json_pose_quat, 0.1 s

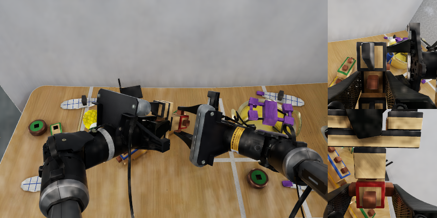R 290 2 162, 54 76 -36, 68 -14 72, 54. L 253 56 207, 60 -66 -45, -55 -75 36, 31. Camera -51 43 661, 60 0 -80, 0 -100 0
{"right": {"position": [0.290, 0.002, 0.162], "rotation": [0.022, -0.503, -0.654, -0.565], "gripper": 0.054}, "left": {"position": [0.253, 0.056, 0.207], "rotation": [0.307, 0.833, -0.173, 0.426], "gripper": 0.031}}

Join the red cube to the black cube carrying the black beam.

{"right": {"position": [0.286, 0.009, 0.169], "rotation": [0.030, -0.487, -0.657, -0.574], "gripper": 0.041}, "left": {"position": [0.255, 0.053, 0.202], "rotation": [0.308, 0.839, -0.168, 0.415], "gripper": 0.019}}
